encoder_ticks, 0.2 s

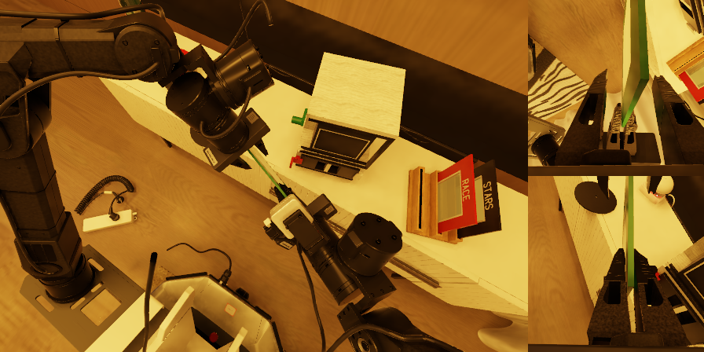R joints 51 91 -44 -43 5 -46, 321 14 497, 46 83 -33, 87 -35 34, 4. L joints -49 97 -108 58 14 -104, 344 89 512, 21 -36 -91, 88 -34 34, 33. Camera 183 -33 919, 32 21 -92, 54 -84 0
2624,3079,1548,1558,2105,1529,4,1485,3146,815,2714,2212,863,33

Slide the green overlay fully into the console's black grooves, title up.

2624,3079,1547,1558,2105,1529,0,1487,3147,814,2716,2211,869,0
